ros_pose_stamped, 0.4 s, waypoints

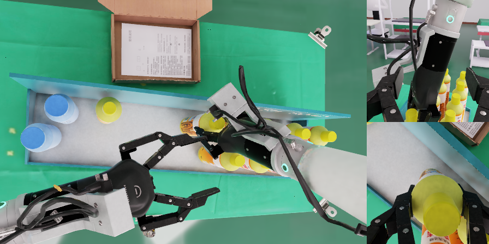R 477 -56 227, 23 17 -96, 59 -81 0, 48. L 411 22 445, 22 -98 0, -98 -22 0, 75. Camera 464 180 889, 2 -26 -96, -3 -96 26
right_pose: {position: {x: 0.4772, y: -0.0563, z: 0.2272}, orientation: {x: -0.941, y: -0.306, z: -0.135, w: 0.044}}
right_gripper: {position: 0.0482}
left_pose: {position: {x: 0.4114, y: 0.0217, z: 0.4454}, orientation: {x: 0.551, y: -0.442, z: 0.554, w: 0.441}}
left_gripper: {position: 0.0752}

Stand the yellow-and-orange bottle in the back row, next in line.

right_pose: {position: {x: 0.4752, y: -0.0562, z: 0.2052}, orientation: {x: -0.941, y: -0.307, z: -0.136, w: 0.045}}
right_gripper: {position: 0.0317}
left_pose: {position: {x: 0.4114, y: 0.0217, z: 0.4454}, orientation: {x: 0.555, y: -0.440, z: 0.550, w: 0.443}}
left_gripper: {position: 0.0758}
